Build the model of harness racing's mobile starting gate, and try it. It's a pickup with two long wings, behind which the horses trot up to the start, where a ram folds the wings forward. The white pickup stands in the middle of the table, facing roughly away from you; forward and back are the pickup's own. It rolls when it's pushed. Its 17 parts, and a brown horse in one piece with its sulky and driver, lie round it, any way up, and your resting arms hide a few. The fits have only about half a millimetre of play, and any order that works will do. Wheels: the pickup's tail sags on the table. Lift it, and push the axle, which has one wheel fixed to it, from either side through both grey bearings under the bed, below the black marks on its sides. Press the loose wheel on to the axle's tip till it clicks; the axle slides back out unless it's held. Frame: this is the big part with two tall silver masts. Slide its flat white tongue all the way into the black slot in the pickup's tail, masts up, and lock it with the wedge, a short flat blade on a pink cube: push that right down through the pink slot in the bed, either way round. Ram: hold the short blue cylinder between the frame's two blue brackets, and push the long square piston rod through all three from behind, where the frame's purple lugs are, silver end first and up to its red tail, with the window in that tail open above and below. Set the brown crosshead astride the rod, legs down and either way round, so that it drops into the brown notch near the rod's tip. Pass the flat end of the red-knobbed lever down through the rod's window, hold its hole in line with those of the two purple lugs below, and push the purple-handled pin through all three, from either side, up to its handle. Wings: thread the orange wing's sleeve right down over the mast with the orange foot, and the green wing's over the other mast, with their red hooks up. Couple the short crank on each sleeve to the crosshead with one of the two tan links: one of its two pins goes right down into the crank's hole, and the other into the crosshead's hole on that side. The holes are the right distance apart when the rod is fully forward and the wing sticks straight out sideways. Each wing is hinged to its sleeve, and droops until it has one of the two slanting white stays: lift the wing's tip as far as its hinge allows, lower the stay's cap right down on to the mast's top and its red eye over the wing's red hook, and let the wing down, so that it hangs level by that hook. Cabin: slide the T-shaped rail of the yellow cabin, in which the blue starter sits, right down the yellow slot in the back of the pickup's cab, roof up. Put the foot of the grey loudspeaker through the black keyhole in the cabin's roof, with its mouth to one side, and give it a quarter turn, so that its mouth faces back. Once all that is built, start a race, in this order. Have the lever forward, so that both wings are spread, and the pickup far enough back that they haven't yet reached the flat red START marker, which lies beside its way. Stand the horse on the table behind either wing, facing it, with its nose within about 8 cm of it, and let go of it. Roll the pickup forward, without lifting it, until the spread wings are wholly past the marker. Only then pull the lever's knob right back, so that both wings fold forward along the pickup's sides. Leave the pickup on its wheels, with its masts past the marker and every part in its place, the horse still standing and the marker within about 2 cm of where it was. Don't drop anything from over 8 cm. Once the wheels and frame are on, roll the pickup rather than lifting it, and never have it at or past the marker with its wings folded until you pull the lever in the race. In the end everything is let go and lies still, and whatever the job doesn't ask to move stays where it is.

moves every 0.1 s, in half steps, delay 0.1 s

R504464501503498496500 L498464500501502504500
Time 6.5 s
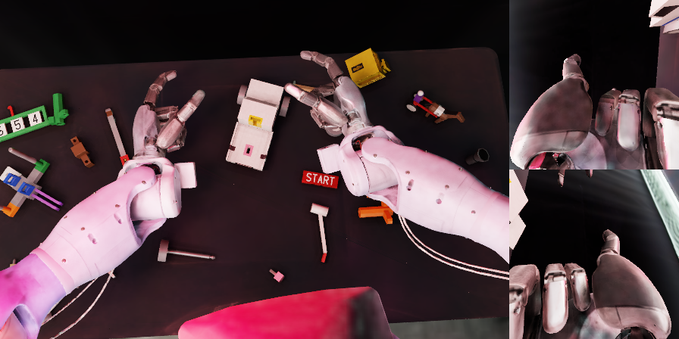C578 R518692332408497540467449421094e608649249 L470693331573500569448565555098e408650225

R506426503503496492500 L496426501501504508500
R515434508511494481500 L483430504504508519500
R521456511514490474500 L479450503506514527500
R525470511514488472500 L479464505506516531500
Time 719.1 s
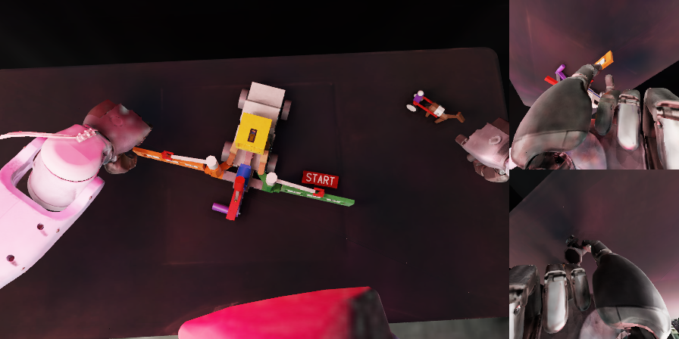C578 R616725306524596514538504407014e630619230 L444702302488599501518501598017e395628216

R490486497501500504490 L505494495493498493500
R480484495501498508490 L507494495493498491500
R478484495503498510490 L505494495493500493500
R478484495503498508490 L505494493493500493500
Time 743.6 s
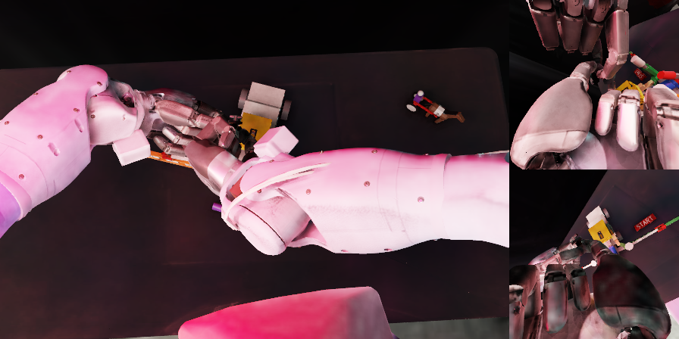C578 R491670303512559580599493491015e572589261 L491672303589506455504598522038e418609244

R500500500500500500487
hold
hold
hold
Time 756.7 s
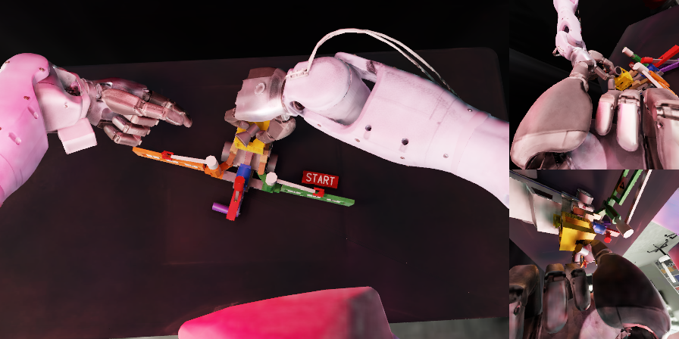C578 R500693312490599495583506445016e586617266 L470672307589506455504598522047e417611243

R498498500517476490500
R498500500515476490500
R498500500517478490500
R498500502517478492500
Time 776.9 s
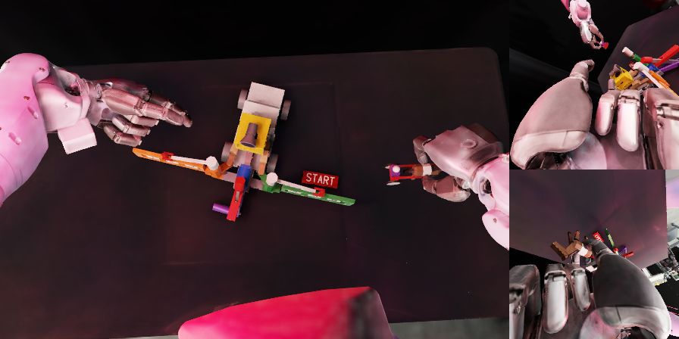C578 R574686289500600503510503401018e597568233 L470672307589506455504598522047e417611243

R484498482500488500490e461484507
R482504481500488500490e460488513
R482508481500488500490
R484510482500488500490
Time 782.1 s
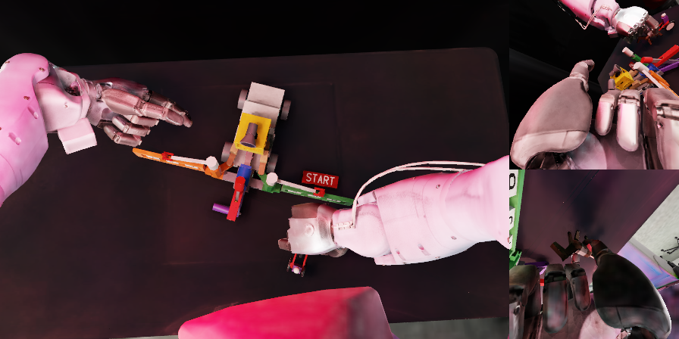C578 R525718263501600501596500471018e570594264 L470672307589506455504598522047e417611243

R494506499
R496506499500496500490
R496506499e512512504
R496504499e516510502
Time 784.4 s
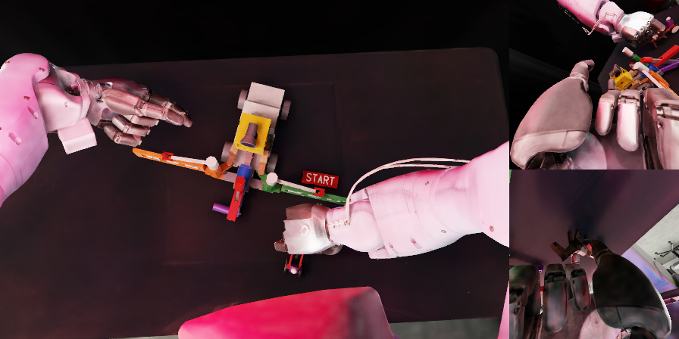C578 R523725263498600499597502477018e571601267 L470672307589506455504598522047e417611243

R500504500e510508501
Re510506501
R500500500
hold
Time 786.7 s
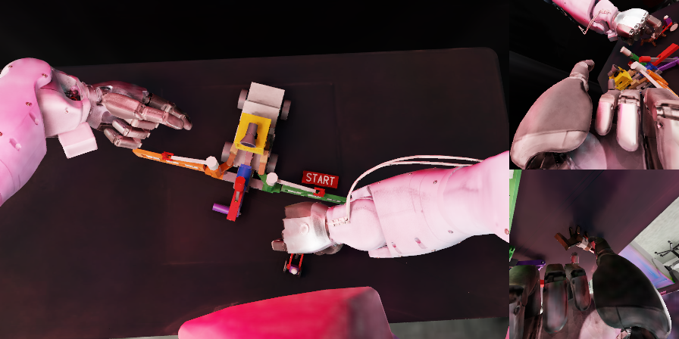C578 R523720263497600500597502477037e573598265 L470673306589508455504597525047e415611242

R496472503 L499506494506500501500
R491476507504500499500 L499504496508500501500
R486480512506500499500 L499506494506502501500
R484480514506500499500 L499506494506502501500
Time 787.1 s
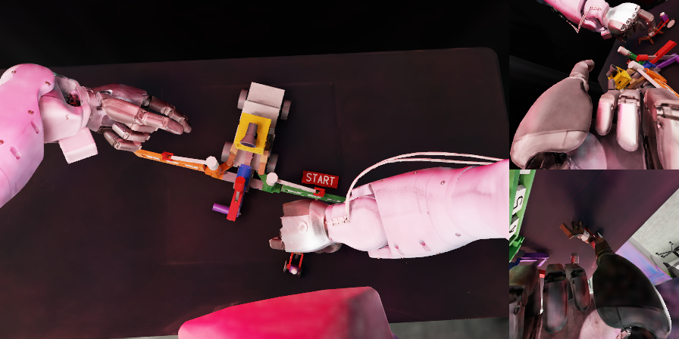C578 R521715264498600502597502477037e573593263 L470674305588511455503596529047e414611240

R484480512506500499500 L499506494506500501500e483508488
R484480512508500499500 L499504494506500501500e483510488
R484482512508500499500 L497508492506500501500
R484482514506500499500 L499506494506500501500
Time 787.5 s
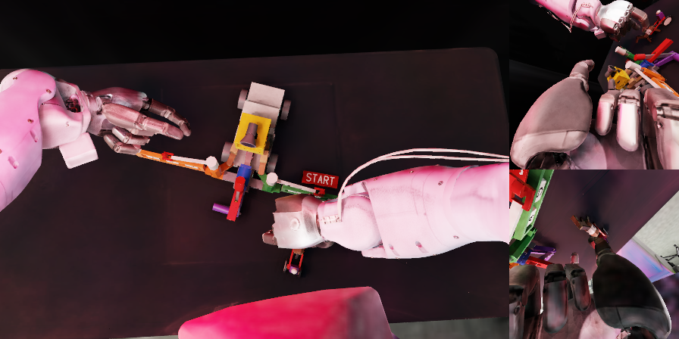C578 R518710267499600507597503478037e571589262 L470675303588514454503594533047e411612238

R482484516506500497500 L499506494506502501500
R482484516508500497500 L501506494506502501500
R482484514508500499500e504494497 L499506494506500501500
R482484514508500499500e506496497 L499506494506500501500
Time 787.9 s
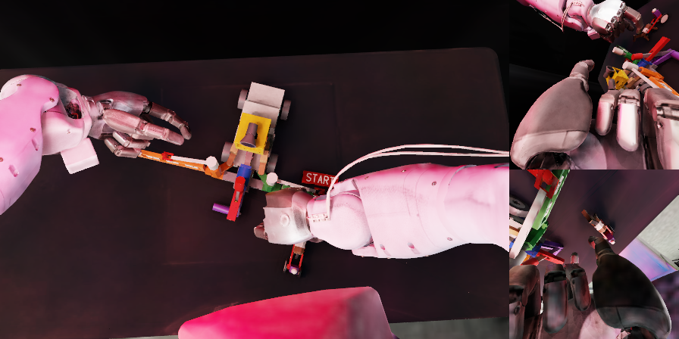C578 R514707270501599513597502478037e569587260 L469677302587516454502593537047e410612237

R482484516508500499500 L499504494506502501500
R489490509 L500502498
R489490509504500499500 L500504498504500499500
R484486514506500499500 L499506494506500499500
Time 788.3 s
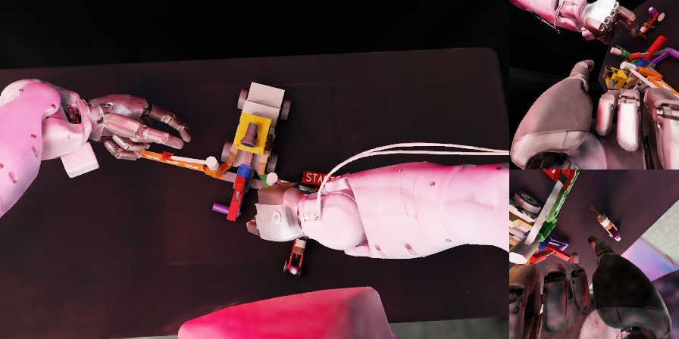C578 R511704272501599517597502478037e570586260 L469677300587518454503591541047e408612236

R482484516508500499500e504498499 L497506494506500501500
R482484516508500497500e506500499 L499506494506502501500
R482484516506500497500 L501506494506502501500
R482484516506500499500 L499506494506500501500
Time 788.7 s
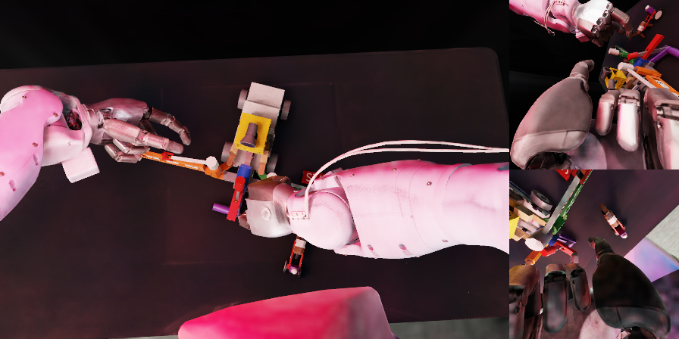C578 R507701275503597522598502478037e569585259 L469679299586520454503589545047e407612235

R489490509 L499502496
R489490509506500499500 L499504496506502501494
R484486514508500499500 L501506494508502501494
R482484516508498499500e506504503 L499508492508500501500
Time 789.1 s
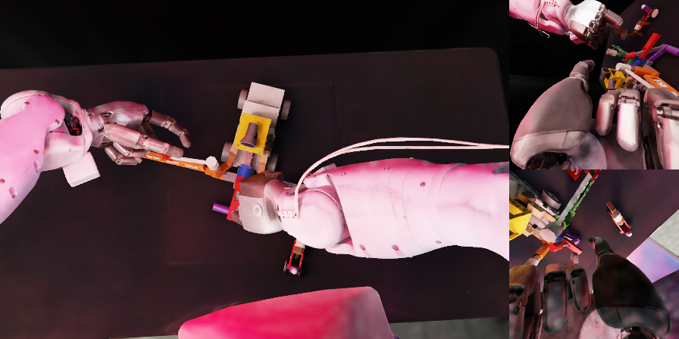C578 R505698278504596527598502478037e568583259 L469680298586523454502587549045e406613233

R482484516508500499500e510506503 L499508492508502501500
R482486514506500499500 L499506494508502501500
R489492509 L501504496
R489492509504500499500 L499510492508502501500
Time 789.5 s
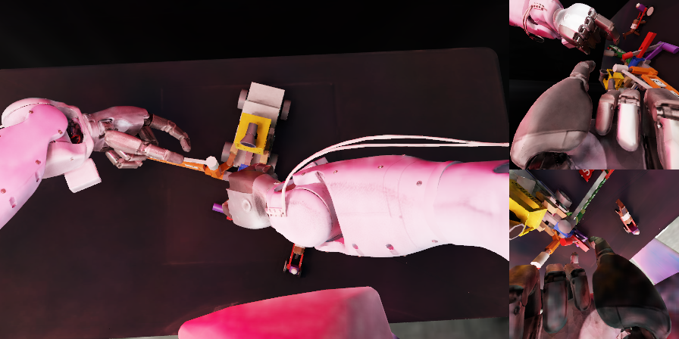C578 R501695281505595531598502479037e568584259 L469681296585526455502585553043e404613232

R486490512506500497500 L498516484516504502500
R482490516508500499500e501508506 L498518482520504503494
R482494516508500499500e505514509 L498518482520504503494
R482500516508500499500 L498520482520504503495
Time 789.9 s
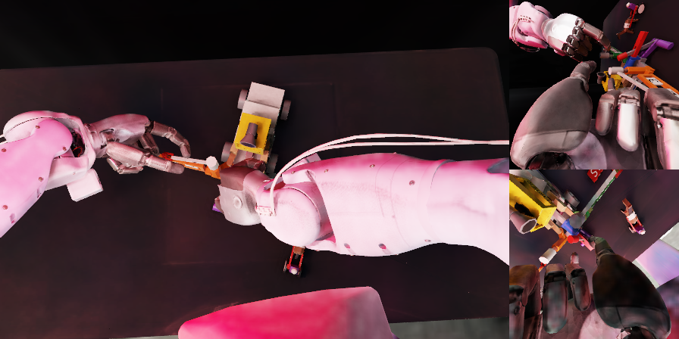C578 R498693283506593536598502479037e566584259 L469685293583533456502578563038e402613229

R482504516508500499500 L498520482520504503500
R484510514506500499500 L498520482520504503500
R486514512506498499500e498526516 L498522482520504503500
R488518511e504532517 L500522482520504503500
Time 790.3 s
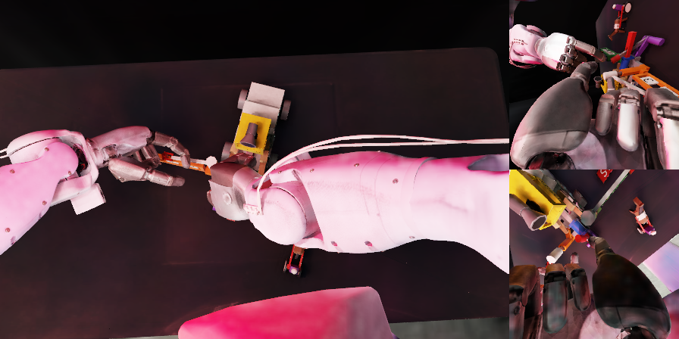C578 R494694286507591541598502479037e564587260 L469689288581542459503567574035e400615226

R492522511502500498500 L502522484522504503500
R495512505 L502522484522504503500
L500522484522504503500
Re517516508 L502522484522504503500
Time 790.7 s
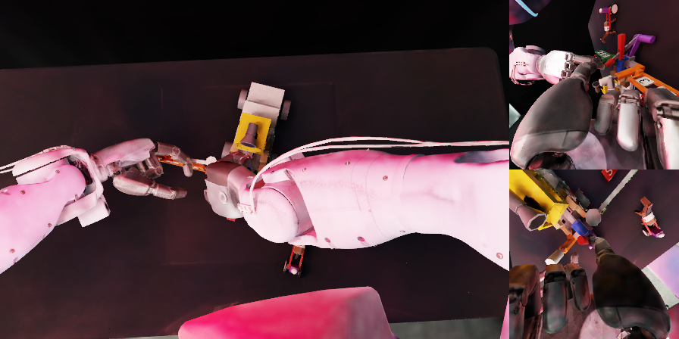C578 R493698288507590542598501480037e564591263 L469694285579550464504554584035e398616223

Re521518509 L504524484524506503500
L504524486524506503500
L504524486524506503500e492522487
L504524488524506503500e492524485
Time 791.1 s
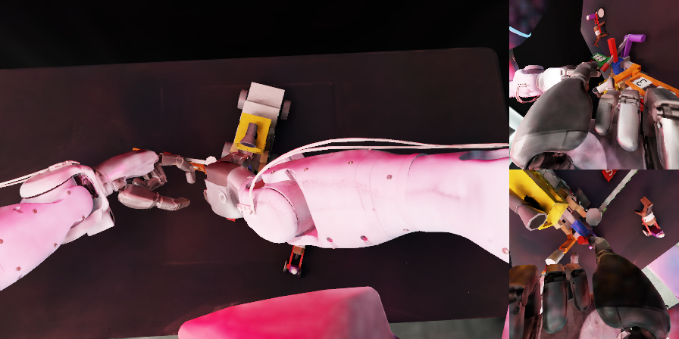C578 R493697288507590542598501480037e565592263 L470699282576558470507538592035e397618221

L506524489524504501500
Re515516506 L508524489524504503500
Re517516506 L507526491524506503500
L507526491524506503500
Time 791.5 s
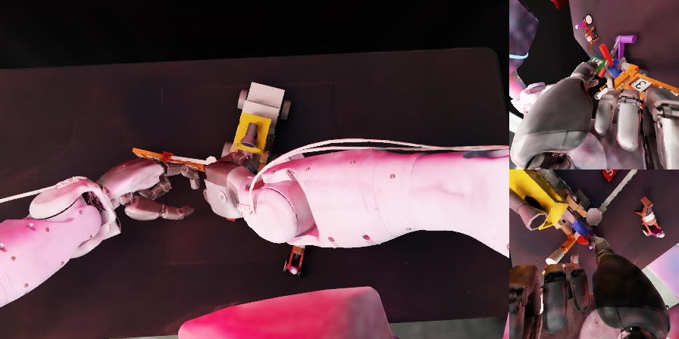C578 R493697288507590542598501480037e567594264 L471705279573565479510521597035e396622220

L509526491524506503500
L509526493526506503500
L509524493524506503500e502524498
L507514495514504502500e499518494
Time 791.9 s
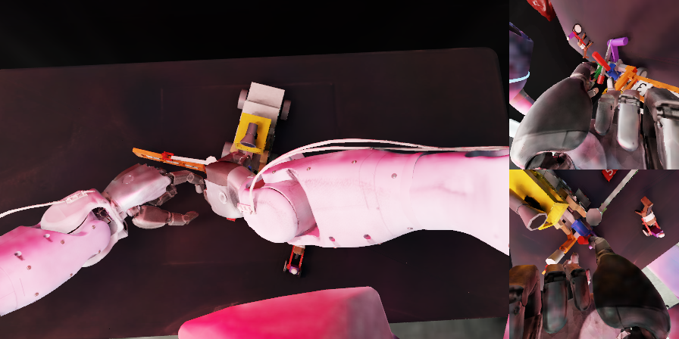C578 R493697288507590542598502480037e567594264 L473710278571570488514503599035e397625221

L504514497512502502500
L506518499516502502500
Re510510503 L506518497516502502500
Re512512504 L504516497514504502500
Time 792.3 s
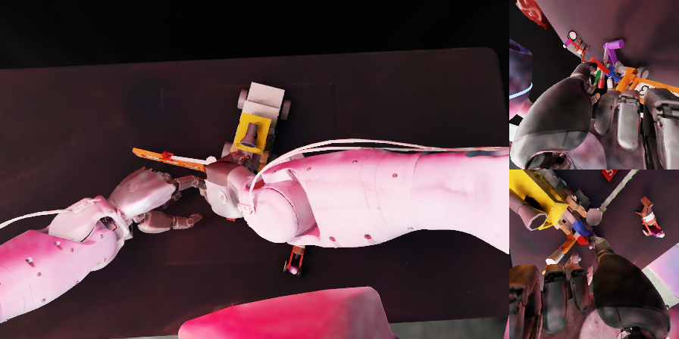C578 R493697288507590542598501480037e568595264 L474714277570572495516492598035e397629221

L504514497512504502500
L506514497510502501500
L506512499510502501500
L506510499508502501500
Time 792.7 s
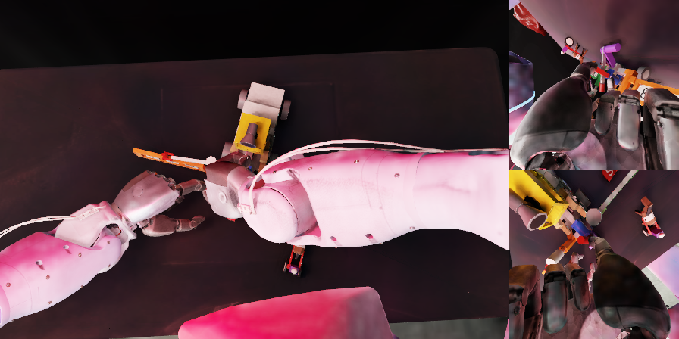C578 R493697288507590542598501480037e569596265 L475717277569573500518483597035e398631222

L504510499506502503500
L504510499506502503500e499516492
L504510501e497518490
L500510500504500501500
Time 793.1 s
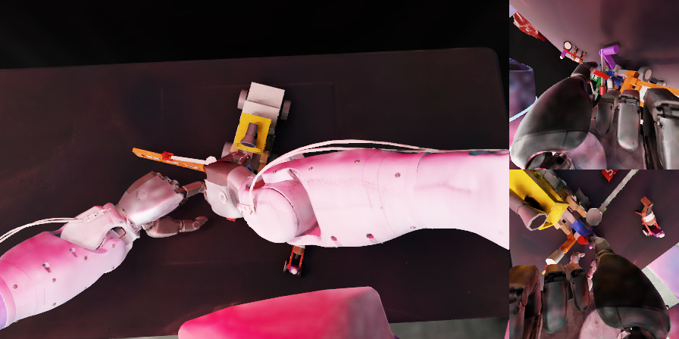C578 R493697288507590542598502480037e569596265 L476719277568573502520479596035e399633222

L502508498
L502506498
L502504500502500500500
L504506501
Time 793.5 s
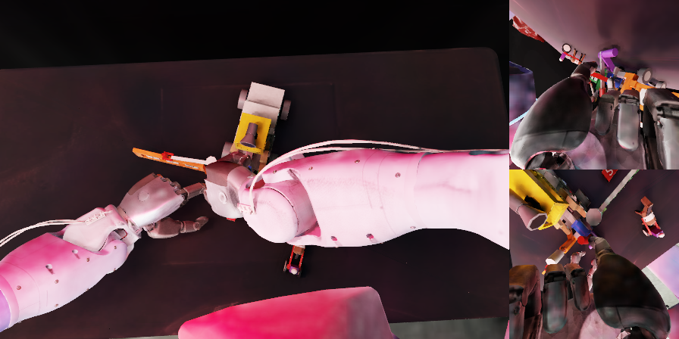C578 R493697288507590542598502480037e569596265 L476720277568573504520477595035e399635222

L504508501504500501500
L502508500e499516492
L502506500e497516490
L502508498502500500500
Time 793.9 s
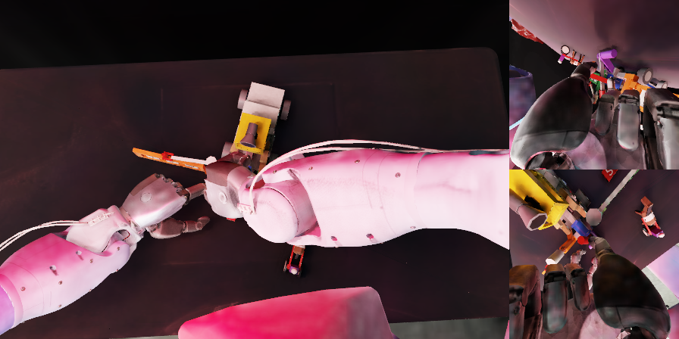C578 R493697288507590542598502480037e569596265 L477721277568573505520475595035e399637221

Re508508503 L502508500
Re508508503 L504506501502502500500
hold
hold
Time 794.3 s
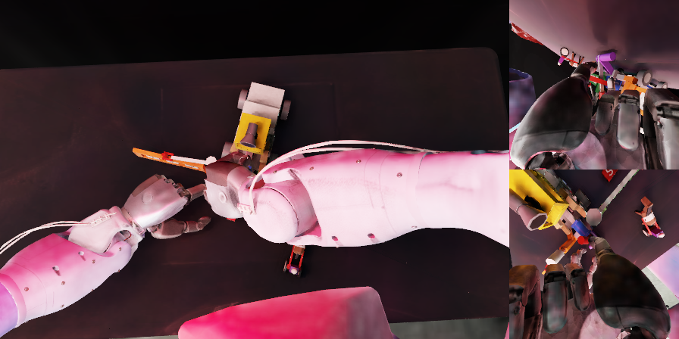C578 R493697288507590542598501480037e570597265 L477723277567574506521473594035e400638222

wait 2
R500508502 L502508500
R499516504 L506514503
R500516502 L508514503
R500514502 L508512501
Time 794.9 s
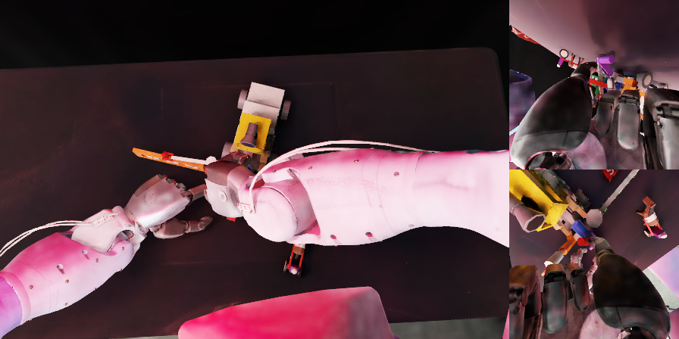C578 R493699288508590542598501480037e569598266 L478725277567574506521473594035e401640222

R500514502 L506512501e503518494
R500512502 L504512503e501518490
R500510502 L502512500
R500508500 L504508501
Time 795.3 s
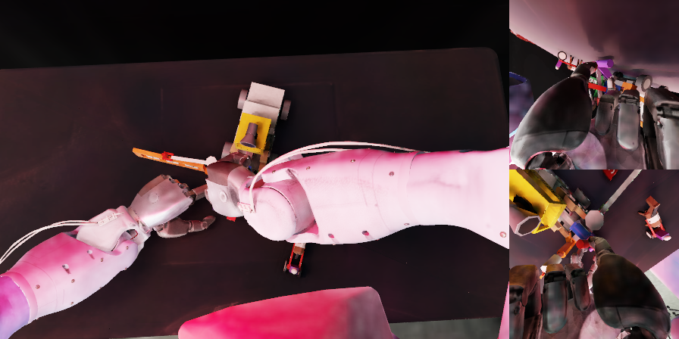C578 R493702289508590542598501480037e569600266 L479727278567574506521473594035e402643222

R500508500 L504506501
R500508502 L504506501
R500508502 L504506503
R500508500 L504506503e501514492
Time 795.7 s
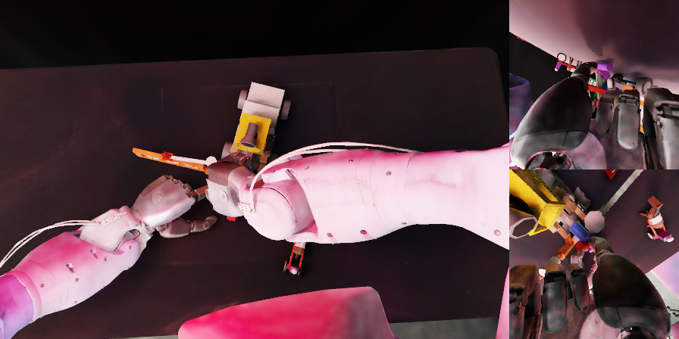C578 R493704289508590542598501480037e568601267 L480729278567574506521473594035e403644222

R500506500 L502506500e499514490
R500506500e508514503 L500508498
R500508500e508514503 L502508500
R502508502 L504508503
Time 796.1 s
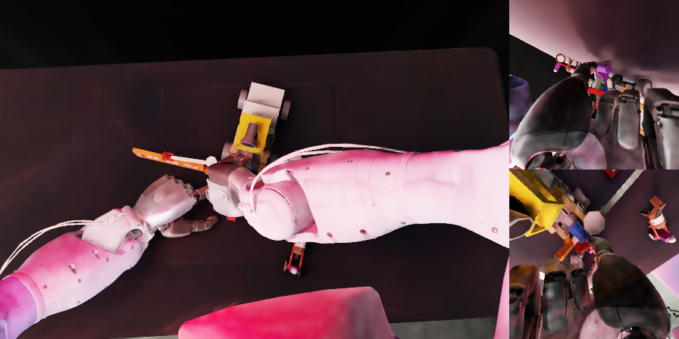C578 R493705289507590542598502480037e569603267 L480730278567574506521473594035e403646222

R500506502 L504504501
R500506500502500500488 L502504500502498500489
R500506500502500500488 L502506502502498500489
R500508500500500500495 L502508500e501514492
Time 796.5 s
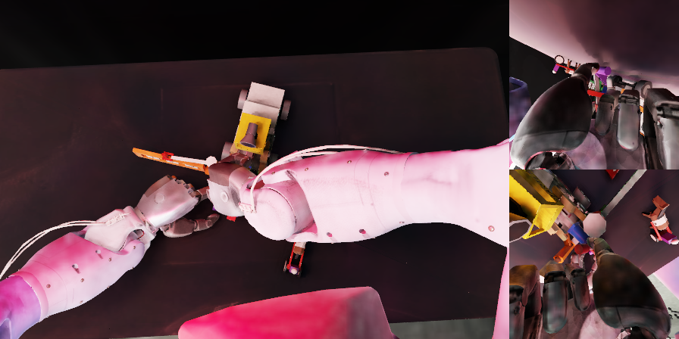C578 R493706290507590543598502479030e569604267 L481731278567574507521472594025e404647222

R500506500 L502504500e499512490
R500502500500500500489 L500504498498500500477
R500500500500500500489 L500500500498500500477
L500500500500500500489
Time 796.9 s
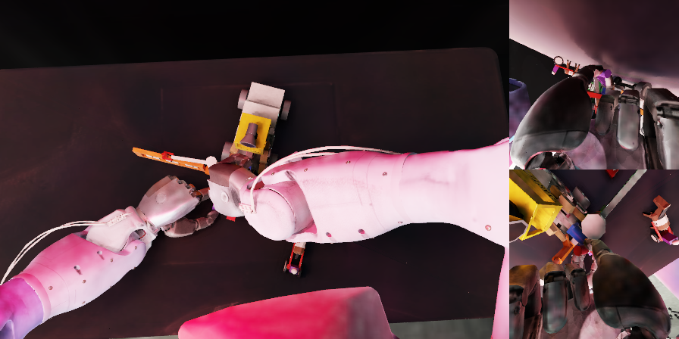C578 R493707290507590543598502479018e568605268 L481732278567573507520472594013e404648221

L500500500500500500489
L500500500500500500489
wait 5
R501500504 L501500504
R503500510 L503500508
R504500519 L504500519
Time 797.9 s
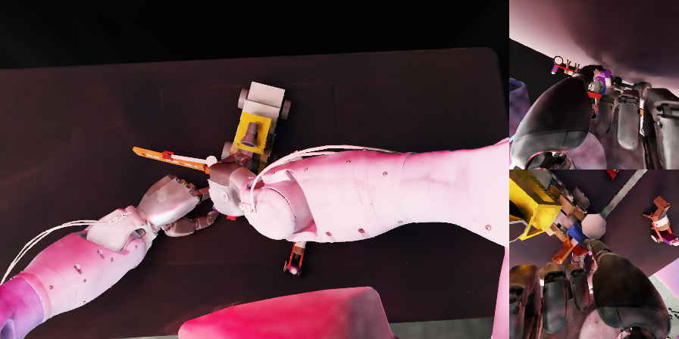C578 R493707290508590543598502479016e568605268 L482732279568573507520473594013e404649221

R507500525 L507500525
R506500519 L506500519
R506500519 L506500519
R505500525 L507500525
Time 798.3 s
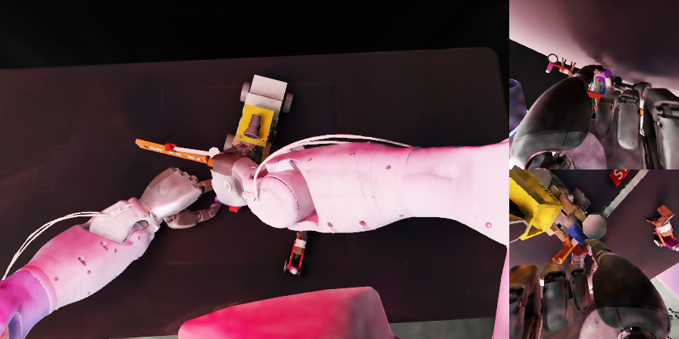C578 R494707294508590543598502479016e569605268 L483732283568573507520473594013e406650223

R506500527 L508500527
R504500519 L506500519
R504498519 L506500519
R505498523 L505500523
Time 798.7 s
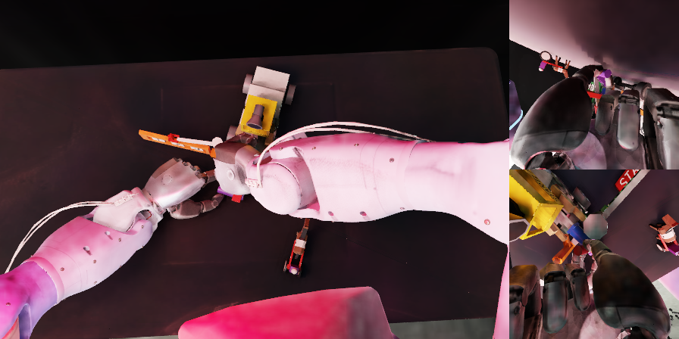C578 R496707299508590543598501479016e570605268 L484732288568573507520472594013e409651226

R507500523 L507500525
R505500521 L505500521
R502500514 L504500515
R502500512 L504500513
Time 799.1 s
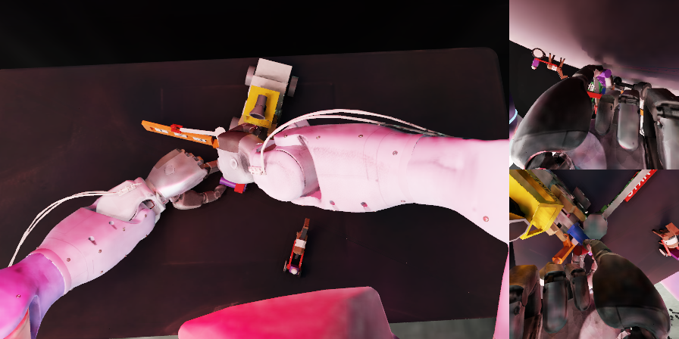C578 R497707304508590543598502479016e570606268 L485732292568573507520472594013e411652228

R504500515 L504500515
R504500515 L504500515
R502500514 L504500515
R502500512 L502500512
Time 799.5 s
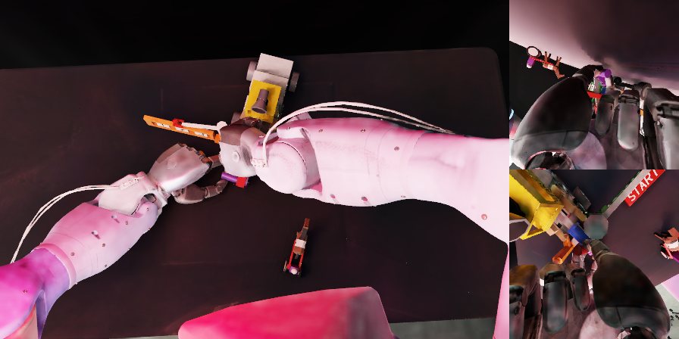C578 R498707307508590543598502479016e570606268 L486732295568573507520473594013e413652229

R503500510 L503500510
R503500508 L503500510
R503500508 L503500510
R501500508 L503500508e503510496
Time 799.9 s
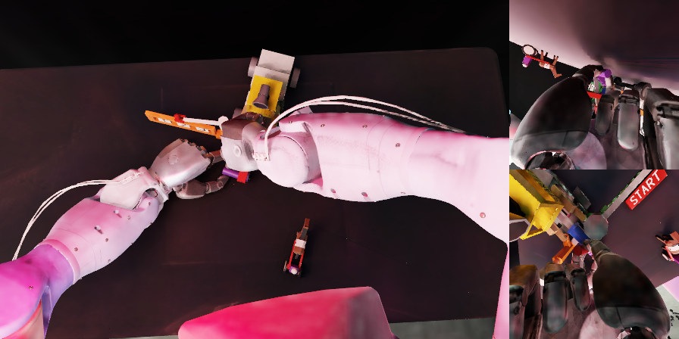C578 R498707309508590543598502479016e570606268 L486732298568573507521472594013e415653230

R501500508 L503500508e503508494
R501500506 L501500506
R501500506 L501498506
R501500506 L501500508
